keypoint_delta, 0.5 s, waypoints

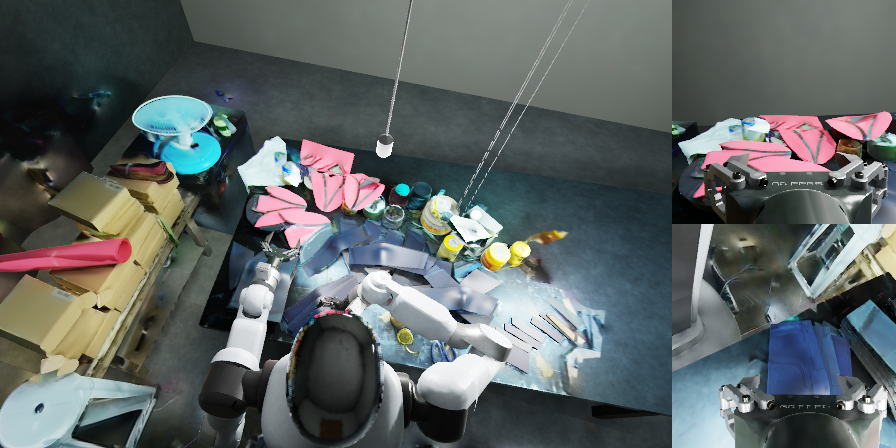R -28 1275 370, -59 81 -9, -65 -40 65, 93. L -168 1146 646, 22 24 95, 97 2 -23, 102. Camera 1346, 1 86 52, 100 -1 0

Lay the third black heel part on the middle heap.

R496530515497499503503503497
